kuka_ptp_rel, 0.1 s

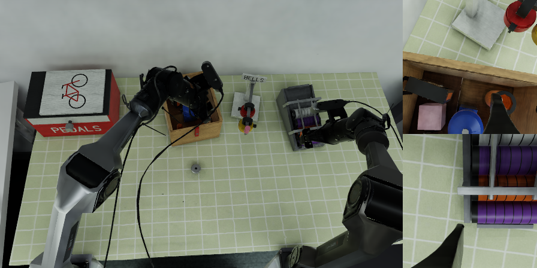R joints -24 100 -62 15 43 -42, 350 -411 90, 28 5 -96, 14 -99 -1, 100. L joints -36 131 -124 -20 60 41, 435 -76 149, 19 -49 -85, -93 -36 0, 36. Camera -1 -7 909, 41 -6 -91, -5 -100 4

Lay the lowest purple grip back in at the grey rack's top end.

R: PTP_REL {A1 0.26, A2 0.78, A3 0.26, A4 0.20, A5 -0.99, A6 -0.09}
R: GRIP(100.0)
L: GRIP(34.7)
